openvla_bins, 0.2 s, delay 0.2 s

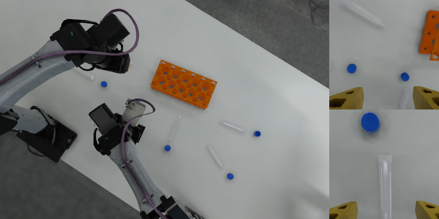R -120 54 910, 8 -14 99, 91 42 -1, 53. L -152 -144 812, 17 2 99, 96 22 -17, 45. Camera 971, 0 -9 -100

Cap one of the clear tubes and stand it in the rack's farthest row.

124 129 138 128 128 125 143 128 128 128 128 128 128 119
